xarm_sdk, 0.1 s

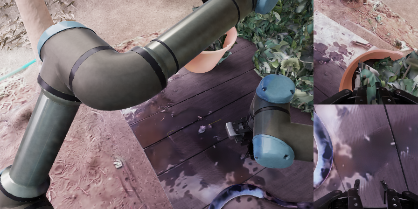R 364 -191 68, 0 0 -100, 94 33 0, 38. L 759 0 236, 19 30 -93, 94 -32 9, 14. Camera -11 -23 833, 55 16 -82, 17 -98 -8
right.set_servo_cartesian([363.6, -191.5, 67.8, 179.9, 0.1, 109.4])
right.set_gripper_position(365)
left.set_servo_cartesian([758.8, 0.1, 236.5, 174.5, -20.1, 73.1])
left.set_gripper_position(139)

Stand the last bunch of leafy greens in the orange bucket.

right.set_servo_cartesian([363.6, -191.3, 67.7, 179.9, 0.2, 109.4])
right.set_gripper_position(373)
left.set_servo_cartesian([758.3, 2.2, 194.9, 176.6, -20.1, 72.3])
left.set_gripper_position(0)
